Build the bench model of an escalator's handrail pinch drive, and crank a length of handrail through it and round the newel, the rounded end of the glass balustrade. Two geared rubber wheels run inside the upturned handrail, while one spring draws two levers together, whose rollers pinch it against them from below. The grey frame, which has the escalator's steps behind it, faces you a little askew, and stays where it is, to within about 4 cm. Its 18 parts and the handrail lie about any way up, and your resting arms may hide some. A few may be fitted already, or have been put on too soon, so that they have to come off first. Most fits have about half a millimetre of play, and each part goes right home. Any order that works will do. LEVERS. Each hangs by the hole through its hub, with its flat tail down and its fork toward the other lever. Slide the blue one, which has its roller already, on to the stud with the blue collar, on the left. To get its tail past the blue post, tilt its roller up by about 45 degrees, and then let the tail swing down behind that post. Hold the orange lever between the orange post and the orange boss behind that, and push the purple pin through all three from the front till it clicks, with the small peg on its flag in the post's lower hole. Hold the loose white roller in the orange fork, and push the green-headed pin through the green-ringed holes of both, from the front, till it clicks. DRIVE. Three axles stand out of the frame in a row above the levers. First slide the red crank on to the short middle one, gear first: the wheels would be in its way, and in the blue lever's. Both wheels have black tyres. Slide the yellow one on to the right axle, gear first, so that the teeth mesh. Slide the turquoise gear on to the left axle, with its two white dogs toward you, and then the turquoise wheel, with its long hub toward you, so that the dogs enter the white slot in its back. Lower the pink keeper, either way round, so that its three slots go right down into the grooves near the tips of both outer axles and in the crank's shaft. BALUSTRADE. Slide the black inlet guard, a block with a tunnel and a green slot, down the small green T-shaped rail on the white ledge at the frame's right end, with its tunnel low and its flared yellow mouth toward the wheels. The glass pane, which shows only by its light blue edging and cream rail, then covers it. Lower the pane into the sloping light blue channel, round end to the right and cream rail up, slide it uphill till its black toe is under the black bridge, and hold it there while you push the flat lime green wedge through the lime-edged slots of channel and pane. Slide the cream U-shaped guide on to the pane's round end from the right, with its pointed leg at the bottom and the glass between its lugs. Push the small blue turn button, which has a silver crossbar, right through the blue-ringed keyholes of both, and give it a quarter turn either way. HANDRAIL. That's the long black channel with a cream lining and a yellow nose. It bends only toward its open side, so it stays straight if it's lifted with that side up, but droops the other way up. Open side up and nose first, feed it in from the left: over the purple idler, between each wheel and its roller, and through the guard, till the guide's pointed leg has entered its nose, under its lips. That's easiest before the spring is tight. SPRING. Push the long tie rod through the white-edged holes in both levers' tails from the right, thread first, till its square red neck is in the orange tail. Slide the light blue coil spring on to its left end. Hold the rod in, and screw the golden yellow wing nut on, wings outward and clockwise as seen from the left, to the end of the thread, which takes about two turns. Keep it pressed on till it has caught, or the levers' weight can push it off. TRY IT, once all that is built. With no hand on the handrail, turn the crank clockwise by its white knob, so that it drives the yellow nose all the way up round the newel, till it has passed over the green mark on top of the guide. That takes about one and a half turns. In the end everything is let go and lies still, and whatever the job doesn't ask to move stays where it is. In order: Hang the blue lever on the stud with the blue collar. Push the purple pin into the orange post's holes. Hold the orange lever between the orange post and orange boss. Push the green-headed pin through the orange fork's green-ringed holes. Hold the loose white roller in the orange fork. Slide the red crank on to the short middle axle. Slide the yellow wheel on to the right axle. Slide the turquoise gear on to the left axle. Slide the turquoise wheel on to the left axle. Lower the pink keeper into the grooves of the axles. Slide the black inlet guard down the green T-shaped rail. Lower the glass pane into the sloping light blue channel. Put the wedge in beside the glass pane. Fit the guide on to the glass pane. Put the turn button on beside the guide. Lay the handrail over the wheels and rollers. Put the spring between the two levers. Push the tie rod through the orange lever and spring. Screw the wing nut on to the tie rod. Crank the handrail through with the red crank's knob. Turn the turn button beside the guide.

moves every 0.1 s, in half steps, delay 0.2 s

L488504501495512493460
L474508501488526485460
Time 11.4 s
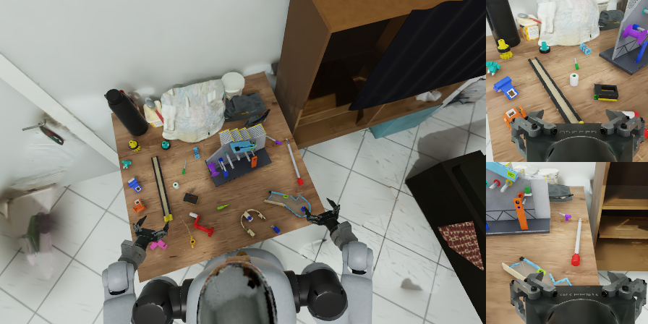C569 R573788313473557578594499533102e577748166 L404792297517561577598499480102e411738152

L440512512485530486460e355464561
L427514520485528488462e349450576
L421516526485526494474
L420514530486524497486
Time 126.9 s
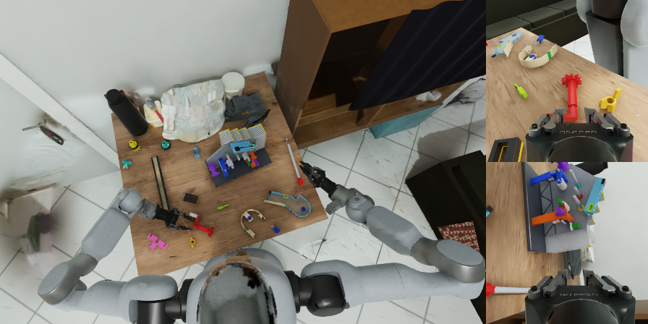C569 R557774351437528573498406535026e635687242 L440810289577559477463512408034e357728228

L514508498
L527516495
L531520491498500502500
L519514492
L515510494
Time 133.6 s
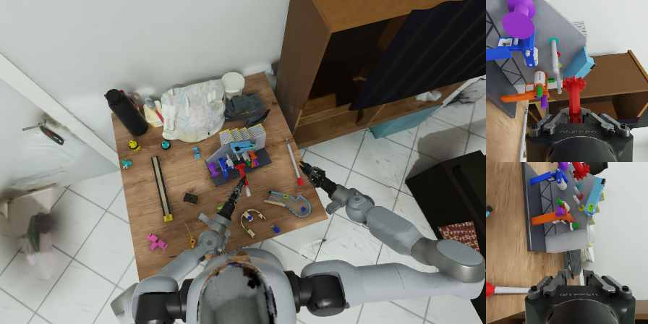C569 R557774351437528572498406535026e635687242 L498770336544495589505400492018e392771210

L500512522496494496490
L500508520496496496490
L498506516498496496490
L499502514e521510494
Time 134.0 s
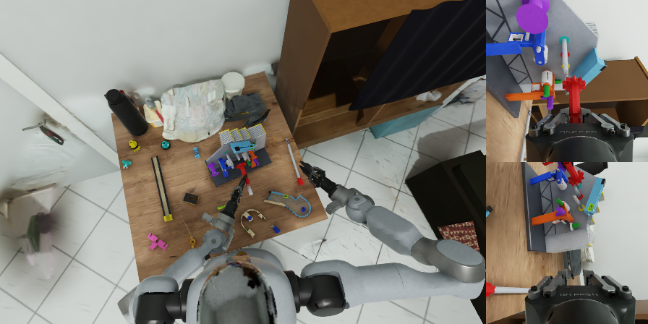C569 R557774351437528572498406535026e635687242 L499774339541498591502400497018e398774210

L499502514498496498490e521510494
L497504512
L497502512498496496490
L497500512
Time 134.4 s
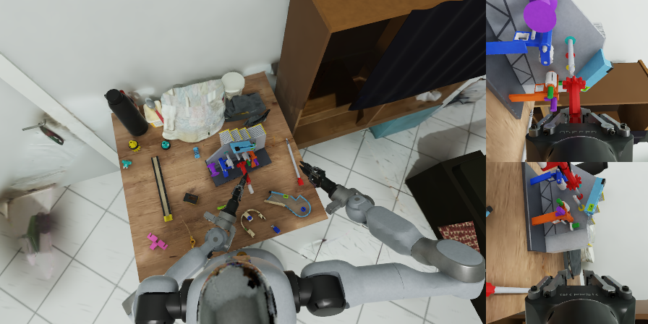C569 R557774351437528572498406535026e635687242 L499776341540498592501400498018e400775210

L497494510
L495492508
L495492506
L498492504
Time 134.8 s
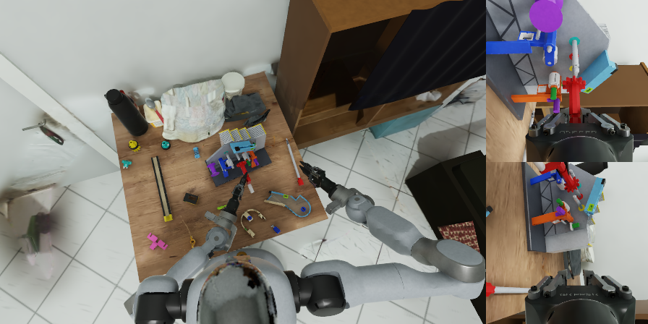C569 R557774351437528572498406535026e635687242 L499777342539499592500400498018e402776210

L498492504
L498492504
L498494502
hold
hold
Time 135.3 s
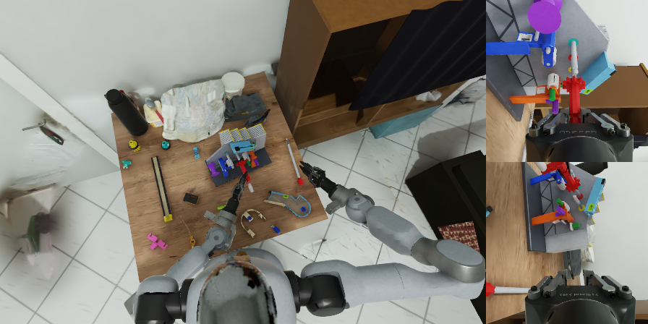C569 R557774351437528572498406535026e635687242 L499776343538498592499400498018e402776210

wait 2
L500500504498498500490
L499502510498494500490
L499498512
L497502510
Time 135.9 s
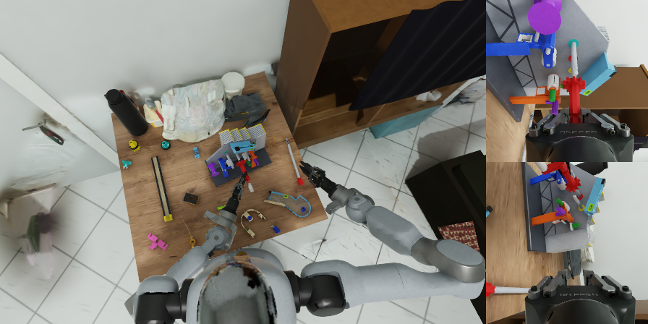C569 R557774351437528572498406535026e635687242 L498776343537499593499400499018e402776211

L495504510
L495504512
L497502510
L495502510
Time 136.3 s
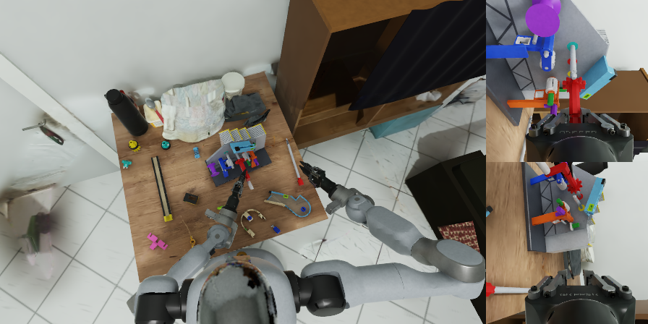C569 R557774351437528572498406535026e635687242 L498776345536498593499400499018e404777211

L495502512e506502497
L495500508e506502497
hold
hold
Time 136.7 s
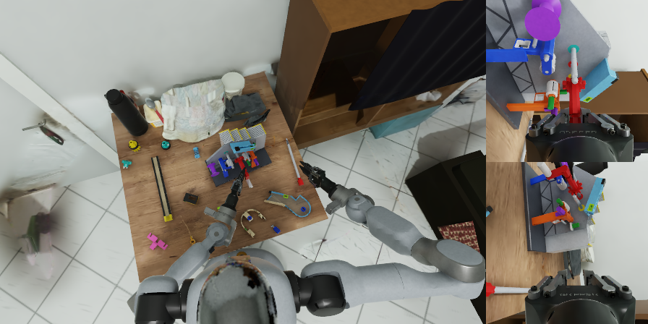C569 R557774351437528572498406535026e635687242 L497776348536499593499400499018e404777212

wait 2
L495500513
L489500525
L484500533
L485500531
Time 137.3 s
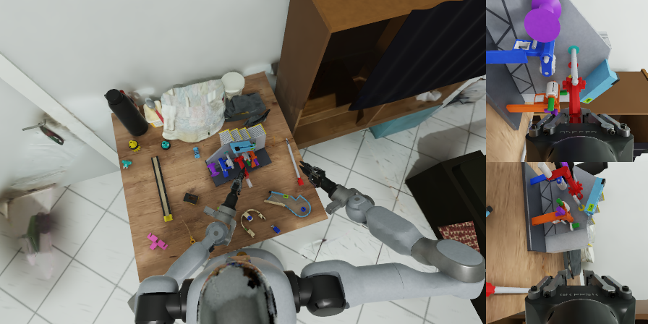C569 R557774351437528572498406535026e635687242 L496776350536499593499400499018e404778213

L490500521
L492500517
L492500517
L490500519
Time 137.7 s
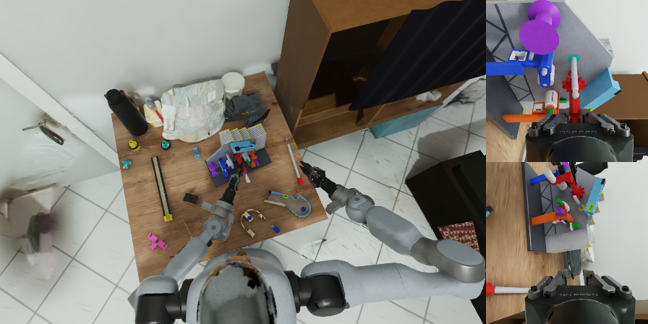C569 R557774351437528572498406535026e635687242 L494776354536499593499400499018e404778216

L492500515
L495500512
L495500510
L495500510
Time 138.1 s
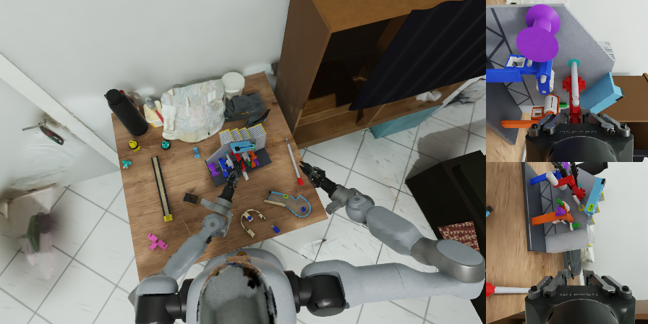C569 R557774351437528572498406535026e635687242 L493776356536499593499400499018e404778217

L495500510
L495500510
L495500510
L497500508
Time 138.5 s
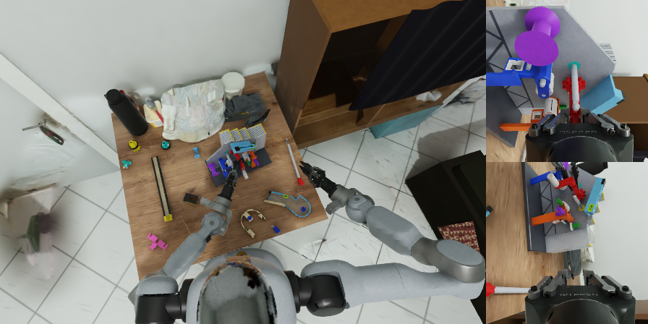C569 R557774351437528572498406535026e635687242 L492776358536499593499400499018e404778218

L498500504
L498500504
L498500504
L498500504
L498500504
L498500504
L498500504
L498500504
L498500504
L498500504
L498500504
L498500504
L498500504500500500515
L498500504500500500515
L498500504500500500513
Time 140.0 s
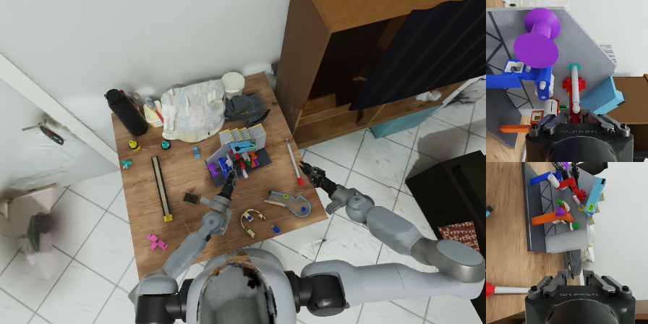C569 R557774351437528572498406535026e635687242 L492776358536499593499400499018e404778219

L502504498500500500505
L502504498
hold
hold
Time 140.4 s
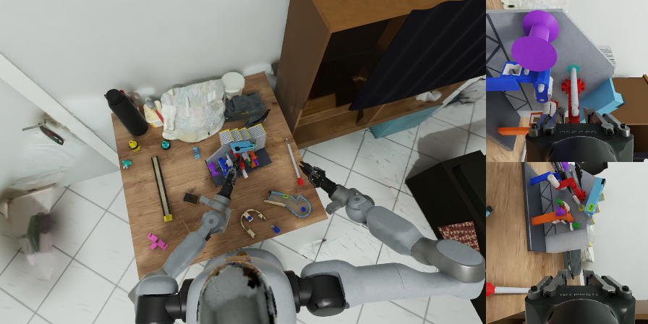C569 R557774351437528572498406535026e635687242 L491776359536498593499400498031e404778219

L498500486
L495500473
L485500452
L479498435
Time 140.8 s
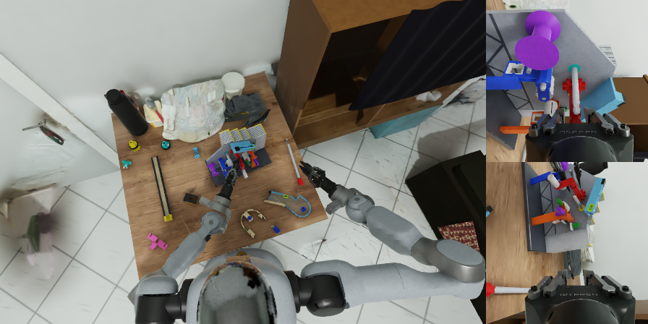C569 R557774351437528572498406535026e635687242 L491776358536498593499400499032e403778217

L480498446
L464496462
L443498468
L433506465e462460446
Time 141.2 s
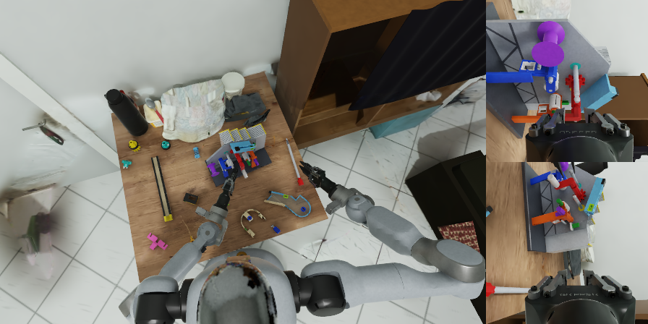C569 R557774351437528572498406535026e635687242 L487777347536499593499400499032e398773208

L460502478e482476460
L456504483
L442504480500500502500
L426510478499498506500
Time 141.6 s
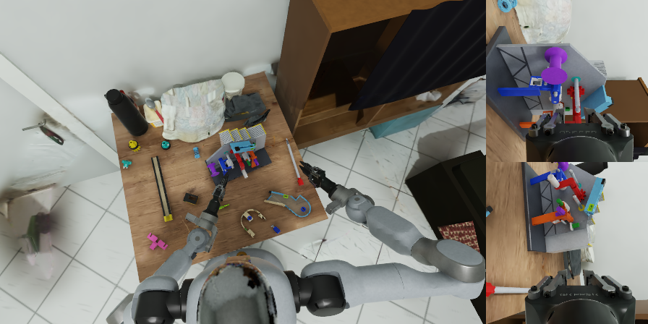C569 R557774351437528572498406535026e635687242 L477778341536498593499400499032e391767201

L455502485
L455506489502498504500e484476476
L441508486501498506500e479466472
L423514486501496508500
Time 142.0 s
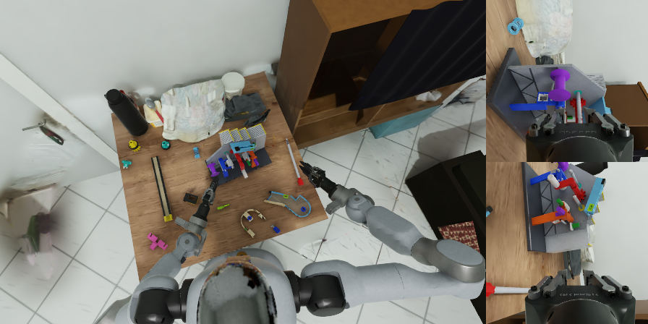C569 R557774351437528572498406535026e635687242 L466779337535499594502400499032e384760196

L451508491
L452510493499498506500
L439512491501498510500
L424514492501498512500
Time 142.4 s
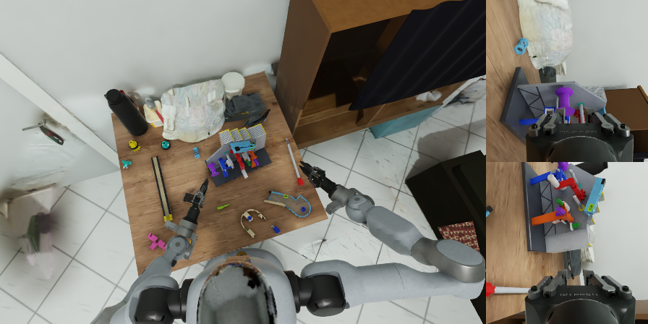C569 R557774351437528572498406535026e635687242 L455781335534500594506400498032e380753192

L450512495499498508500
L452510497501498508500e494480485
L438512495503498510500e492476483
L422518498502496514500
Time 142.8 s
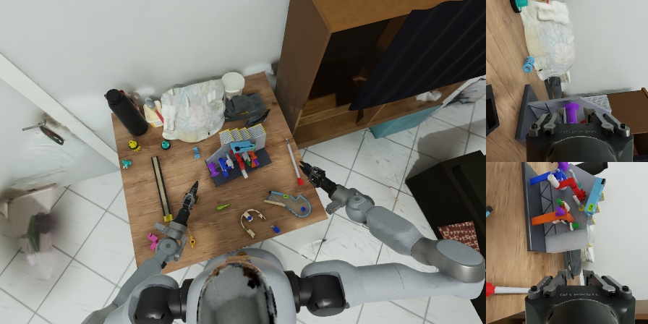C569 R557774351437528572498406535026e635687242 L444784333533502594512401498032e375746190

L448514498501498510500
L450512501499498512500
L438512501500498516500
L423514504502498518500
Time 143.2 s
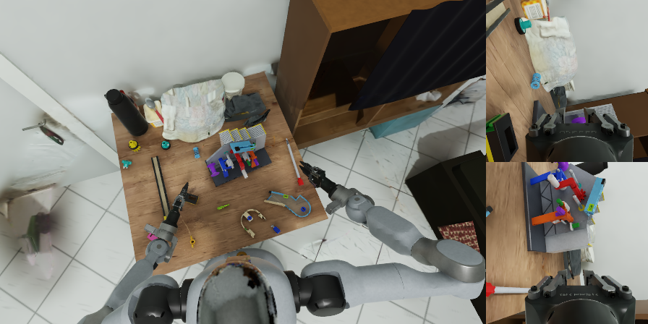C569 R557774351437528572498406535026e635687242 L432786333531503595520402497032e372741188

L449512503501498512500e497488494
L449514505501498514500e499490494
L437514505500498518500
L421516510502496522500
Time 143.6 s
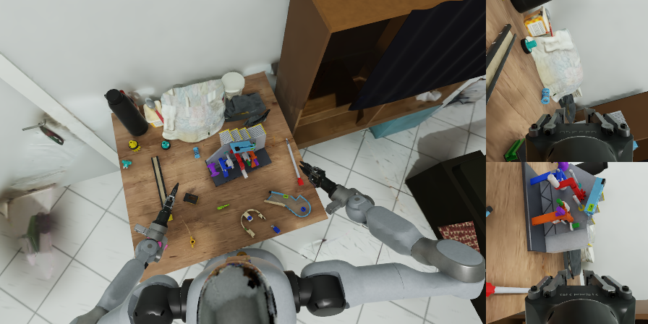C569 R557774351437528572498406535026e635687242 L421789333530506595530405496032e369737188

L449510507502498514500
L451512507500498518500
L438514512499498524500
L428512516501498526500e491490507
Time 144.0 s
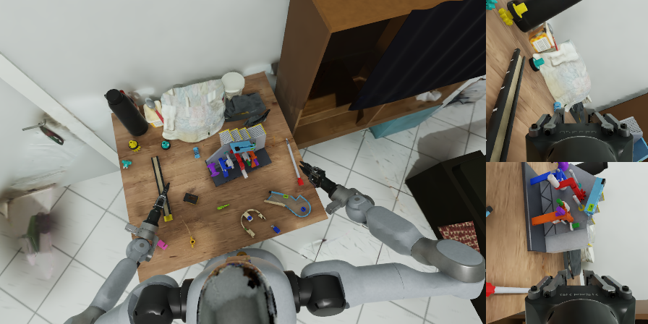C569 R557774351437528572498406535026e635687242 L409791334528509596541409496032e367734189

L428516518501498528500e493496509
L425516522501496530500
L440510520501498526500
L443508524501498528500
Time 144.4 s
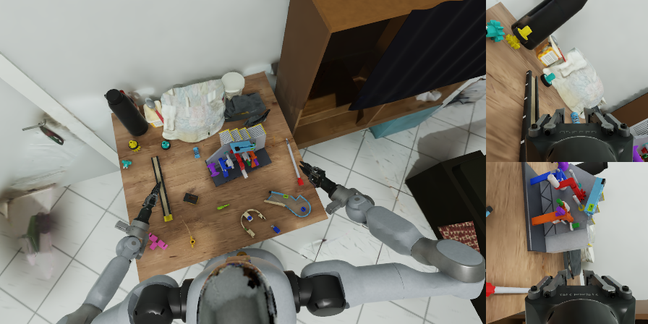C569 R557774351437528572498406535026e635687242 L397795337525513596558418497032e365731191

L437512527503498532500
L453506521502498522500
L453512521499498524500
L446512530500500534500
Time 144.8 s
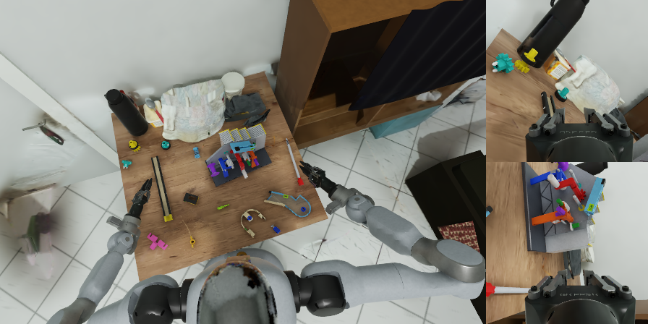C569 R557774351437528572498406535026e635687242 L385796342520517596573432496032e363729196

L435508541502498540500e493506527
L439510542502498538500e495510528
L445508544502498536500
L445510546500498538500
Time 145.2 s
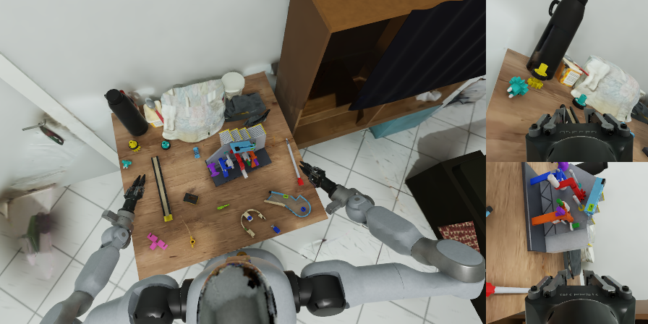C569 R557774351437528572498406535026e635687242 L375799348515521597587452496032e361729201

L448506553500498540500
L450504557500498540500
L455502562500498534500
L461502562501498528500e514542538
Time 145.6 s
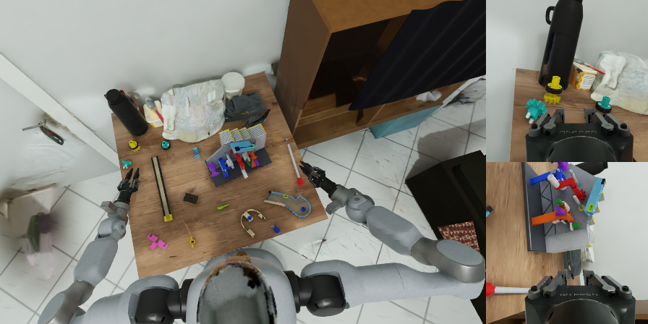C569 R557774351437528572498406535026e635687242 L365801358508524597598478497032e360732208

L470504555502498522500e514540534
L477500548501498512500
L483500542
L490498535500500504500
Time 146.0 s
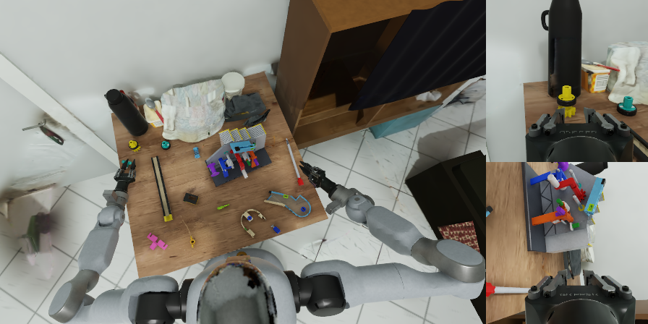C569 R557774351437528572498406535026e635687242 L359801369503524597600497498032e362739215

L493502527
L493500523
L496500518
L497500514
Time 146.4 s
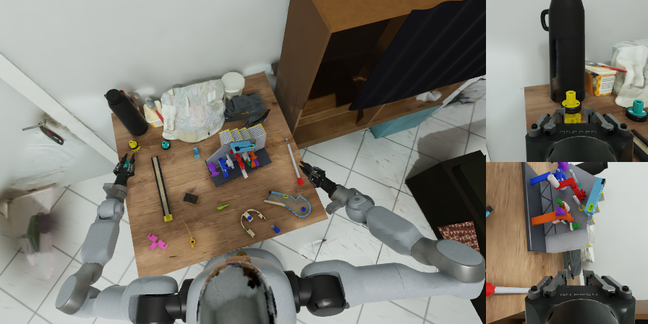C569 R557774351437528572498406535026e635687242 L357801376503525597600499498032e363742220

L499502514
L497502514
L497500512500500502500
L497500512
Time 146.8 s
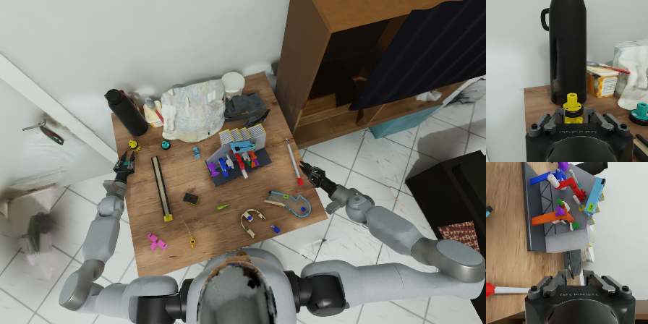C569 R557774351437528572498406535026e635687242 L356801379502525597600499498032e364744223

L499500508e508512503
Le506510499
hold
hold
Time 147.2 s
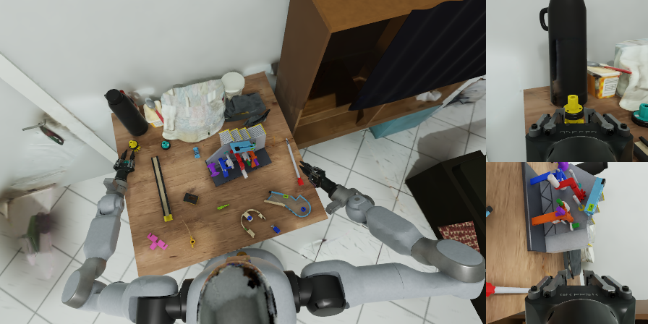C569 R557774351437528572498406535026e635687242 L356801381502525597600500497032e365745224

hold
L498502518
L497506530
L499506532500498500500
L498508518
